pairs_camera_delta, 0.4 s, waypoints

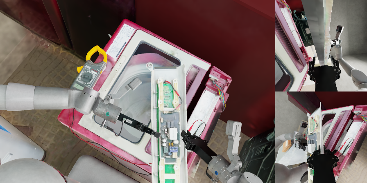R 162 144 991, -52 -50 69, 77 8 64, 14. L 59 142 1001, 90 43 -4, 0 -10 -100, 70. Camera 1134, -1 -31 -95

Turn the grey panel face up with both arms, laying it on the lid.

R: position x=+0 y=+0 z=+0 rotation rx=+0.0 ry=+0.0 rz=+0.0 grip=-14 | L: position x=+3 y=+3 z=+0 rotation rx=-0.5 ry=+0.1 rz=+0.1 grip=+1
